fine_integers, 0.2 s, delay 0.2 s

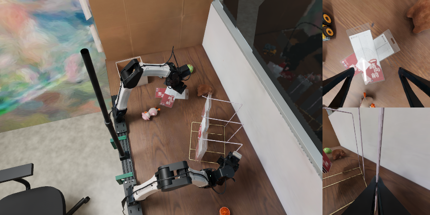R 568 -175 148, 78 61 -16, 62 -79 -1, 3. L 401 344 102, 19 21 -96, 64 -76 -4, 91. Camera 101 -458 1240, 13 51 -85, 97 -24 0
56840,-17502,14850,-20006,-6743,-16926,297,40110,34379,10172,-28064,-10136,-3781,9055

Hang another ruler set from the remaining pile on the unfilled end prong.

56837,-17503,14879,-19997,-6748,-16930,0,39783,38427,7249,-27849,-14050,-489,9100
